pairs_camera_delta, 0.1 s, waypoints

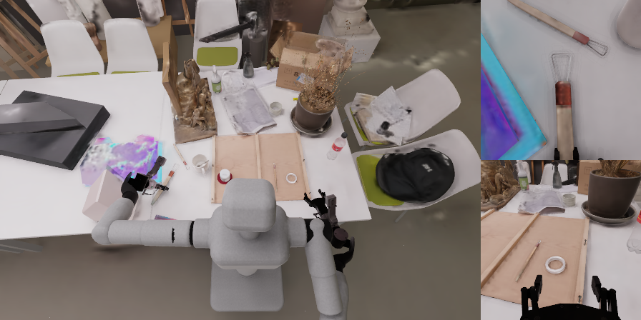R 369 172 1255, -24 -68 70, 97 -21 13, 71. L -451 153 1440, 14 17 97, 91 36 -20, 18. Camera 1357, -1 -47 -88

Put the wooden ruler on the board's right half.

L: position x=+1 y=-3 z=-4 rotation rx=-0.1 ry=+0.3 rz=-0.3 grip=-7
